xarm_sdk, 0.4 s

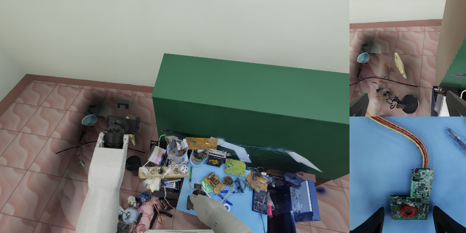R 305 -55 13, 0 0 -100, -14 -99 0, 57. L 591 282 502, 78 7 -62, -3 -99 -16, 89. Base. Camera 158 59 1149, 57 1 -82, 0 -100 -1
right.set_servo_cartesian([304.8, -55.2, 13.2, 179.8, 0.3, -7.8])
right.set_gripper_position(542)
left.set_servo_cartesian([590.7, 282.2, 501.6, -165.6, -49.9, -13.1])
left.set_gripper_position(839)
base.move(0.0, 0.0, 0.0)

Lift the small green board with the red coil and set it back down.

right.set_servo_cartesian([306.5, -53.7, 14.3, 180.0, 0.2, -7.7])
right.set_gripper_position(559)
